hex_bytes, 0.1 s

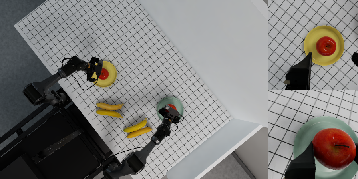R 244 1323 -86, 30 81 50, 86 0 -52, 80. L -233 1237 166, 34 94 -7, -21 0 -98, 99. Camera 1368, 0 100 4, 100 0 0

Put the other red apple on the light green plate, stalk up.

8077FC7FD80080080060F800800800800800800001
